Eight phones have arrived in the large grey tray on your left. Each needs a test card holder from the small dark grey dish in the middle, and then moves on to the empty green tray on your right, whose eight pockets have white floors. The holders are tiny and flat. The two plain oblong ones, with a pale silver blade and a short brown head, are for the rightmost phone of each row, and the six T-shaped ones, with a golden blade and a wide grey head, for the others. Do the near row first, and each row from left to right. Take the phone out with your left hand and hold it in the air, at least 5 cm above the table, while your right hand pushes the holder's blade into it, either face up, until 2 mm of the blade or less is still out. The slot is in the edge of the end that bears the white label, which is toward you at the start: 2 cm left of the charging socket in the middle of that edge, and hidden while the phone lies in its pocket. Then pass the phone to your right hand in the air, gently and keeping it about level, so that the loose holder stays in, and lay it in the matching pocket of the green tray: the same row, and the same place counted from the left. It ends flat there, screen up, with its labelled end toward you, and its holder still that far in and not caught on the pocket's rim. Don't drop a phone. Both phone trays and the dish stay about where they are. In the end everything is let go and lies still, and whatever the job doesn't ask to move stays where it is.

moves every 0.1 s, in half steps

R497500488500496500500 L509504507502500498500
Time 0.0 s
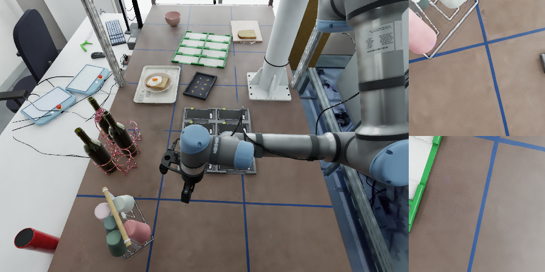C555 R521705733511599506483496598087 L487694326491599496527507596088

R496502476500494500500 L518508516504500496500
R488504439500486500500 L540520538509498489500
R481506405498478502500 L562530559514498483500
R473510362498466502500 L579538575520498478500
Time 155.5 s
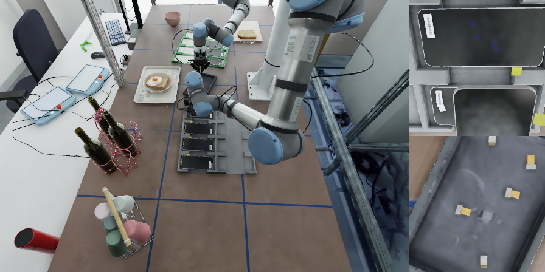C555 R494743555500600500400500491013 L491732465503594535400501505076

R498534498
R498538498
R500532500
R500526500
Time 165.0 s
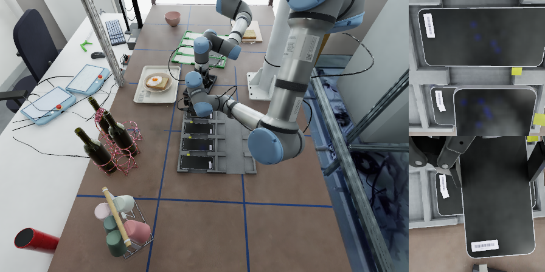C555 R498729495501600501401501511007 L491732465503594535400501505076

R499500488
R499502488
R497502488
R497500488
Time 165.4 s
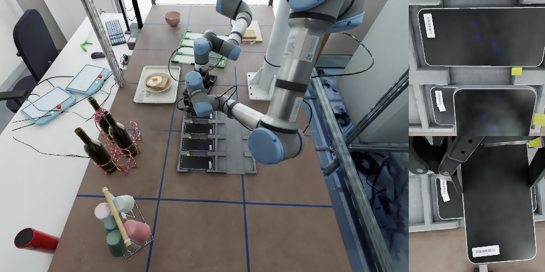C555 R498729493501600501401501511007 L491732465503594535400501505076

R497500492
R497500494
R498500496
hold
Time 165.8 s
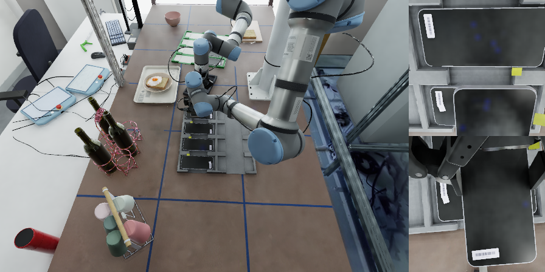C555 R498729492501600501401501511007 L491732465503594535400501505076

hold
hold
hold
R498498498
R498498498
R500498496
R500500498
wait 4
R500500502
R500500504
R501500508
R501500512
R502500518
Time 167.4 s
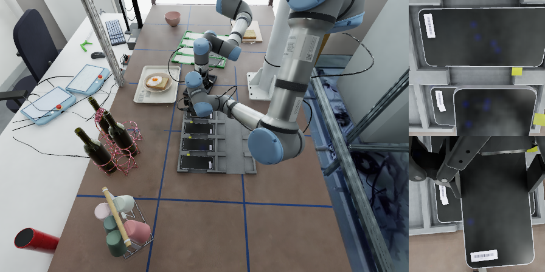C555 R497729492500600500401500511007 L491732465503594535400501505076

R502500522
R500502522
R500502518
R499502512
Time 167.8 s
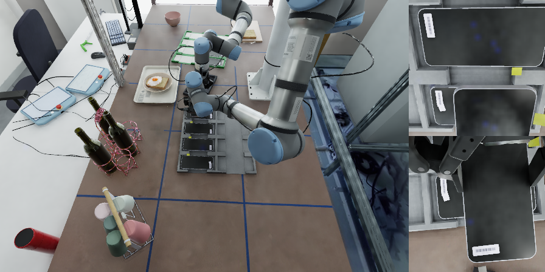C555 R498729494501600500401500511007 L491732465503594535400501505076

R497502510
R497502508
R497500508
R497500506
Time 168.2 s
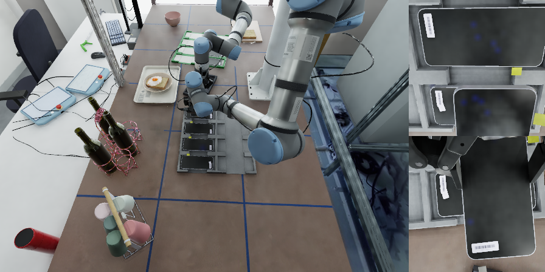C555 R498729494501600501401501511007 L491732465503594535400501505076

hold
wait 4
R499500494
R499500492
R499500490
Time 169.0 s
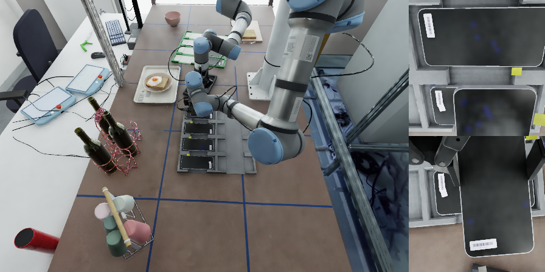C555 R497729495501600501401501511007 L491732465503594535400501505076

R499500486
R501500486
R501500484
R501500484
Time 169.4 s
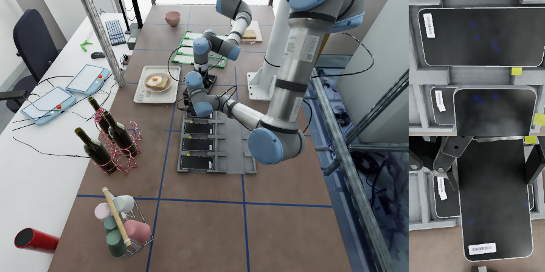C555 R497729494501600501401501511007 L491732465503594535400501505076

R502500484
R502500484
R502500484
R503500488
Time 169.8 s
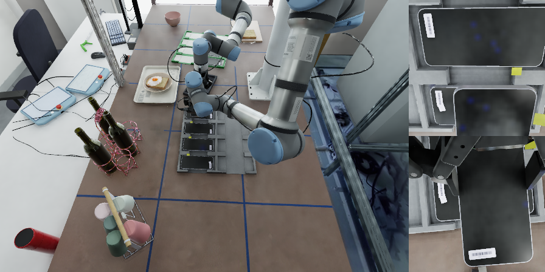C555 R497729492501600501401501511007 L491732465503594535400501505076

R503500490
R503500492
R503500494
R503500494
R503500494
R501500494
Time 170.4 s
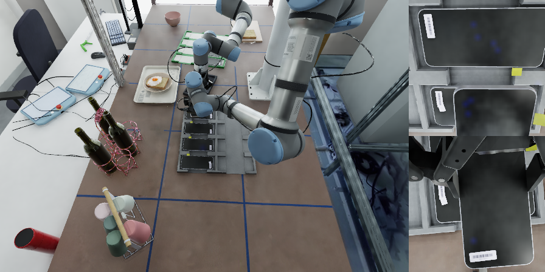C555 R497729492501600501401501511007 L491732465503594535400501505076

R502498496
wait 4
R500498502
R501498506
R501498512
R502498518
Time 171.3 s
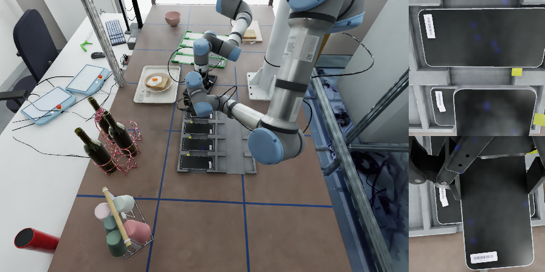C555 R497729491501600500401500511007 L491732465503594535400501505076

R502502518
R500504518
R499504514
R499504510
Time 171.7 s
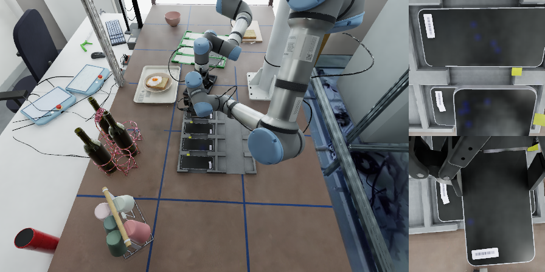C555 R498728492500600500401500511007 L491732465503594535400501505076

R497504510
R497502508
R497502506
R496500504
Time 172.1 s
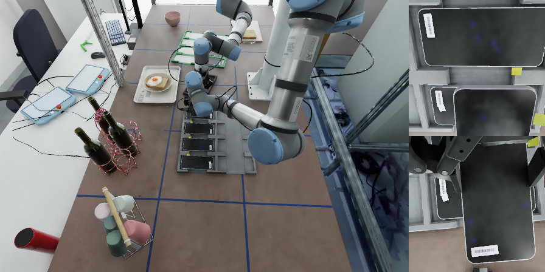C555 R498729493501600501401501511007 L491732465503594535400501505076

hold
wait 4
R501500510
R502500522
R503508554500496500500
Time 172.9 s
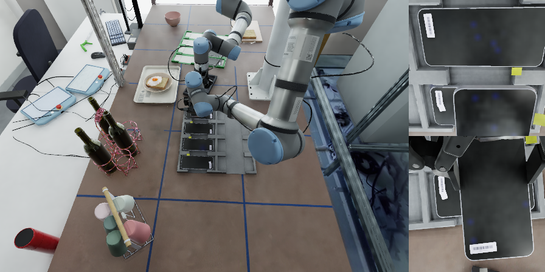C555 R497729495501600501401501511007 L491732465503594535400501505076

R504516582
R502526606500492502500
R502536624500488502500
R500542633500486502500
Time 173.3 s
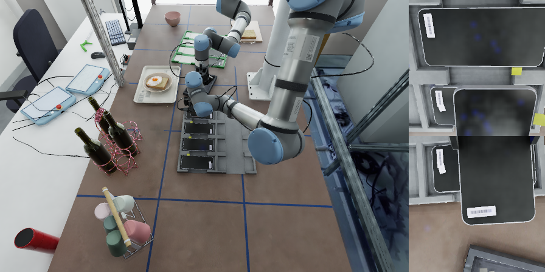C555 R497732506500600501400500508007 L491732465503594535400501505076

R501546639500486502500
R502556624500486500500
R502564608498488500500
R501570576498492500500
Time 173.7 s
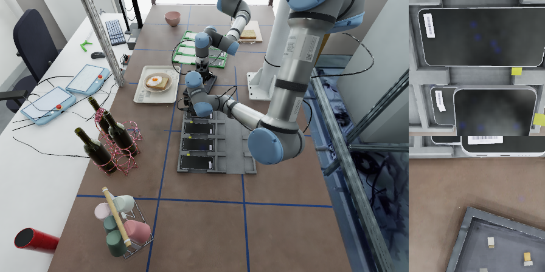C555 R498738521500600501400500502007 L491732465503594535400501505076

R500574548
R500562526
R499550514
R503538508
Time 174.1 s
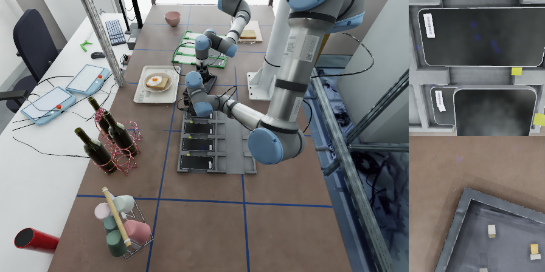C555 R497745526500600500400500501007 L491732465503594535400501505076

R504530504
R504520502
R504514500
R502510500
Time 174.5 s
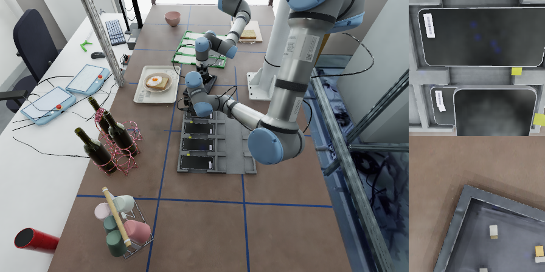C555 R497748526500600500400500501007 L491732465503594535400501505076

R502506500
R502506500502500500509
R502504500500500500509
R502502500500500500509
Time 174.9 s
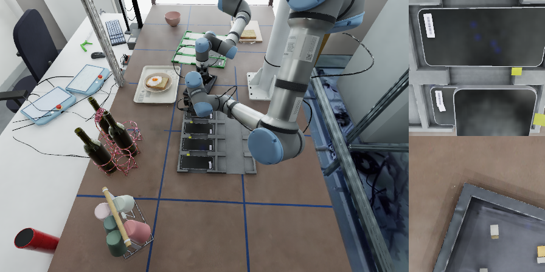C555 R497748526500600500400500501010 L491732465503594535400501505076

R502500498500500500509
hold
hold
R500486500
R498472500
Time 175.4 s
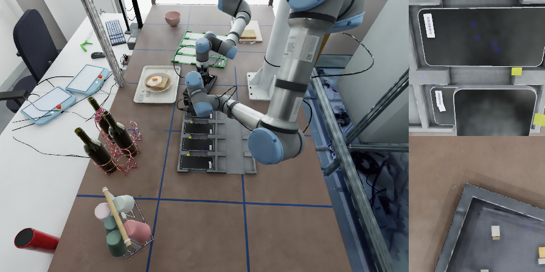C555 R498748526500600500400500501016 L491732465503594535400501505076

R498464500
R498458500
R496466502
R496476502
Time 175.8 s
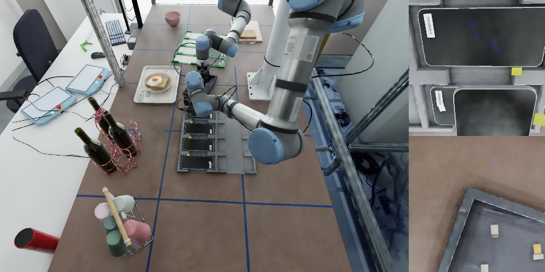C555 R498744526500600500400500501016 L491732465503594535400501505076

R498486502
R498492502
R498494502
R498496502
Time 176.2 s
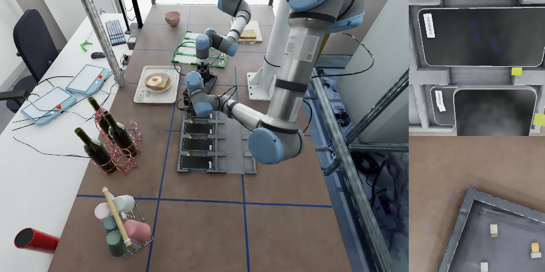C555 R498743526500600500400500501016 L491732465503594535400501505076

R498496502
hold
hold
hold
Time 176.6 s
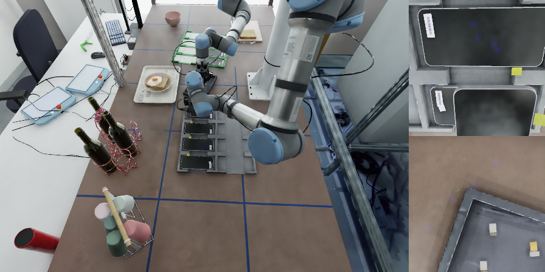C555 R498743526500600500400500501016 L491732465503594535400501505076

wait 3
R500514504500496500500
R499526510
R499536510500494500500
R499542510
R501538506
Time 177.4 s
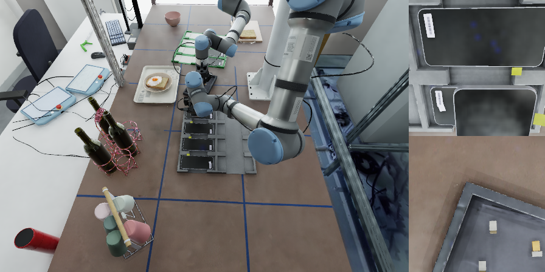C555 R497746527500600500400500499016 L491732465503594535400501505076

R502530504
R504522502
R504514500
R502510500
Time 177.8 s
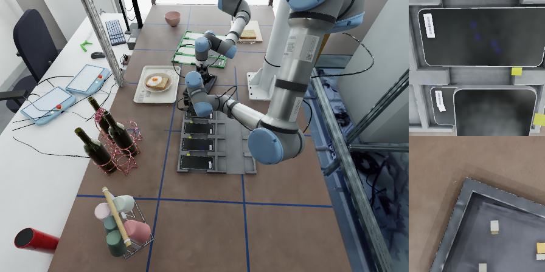C555 R497748527500600500400500498016 L491732465503594535400501505076

R502506500
R502504500
hold
hold
hold
hold
hold
R502502500
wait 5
R502502500500500500491
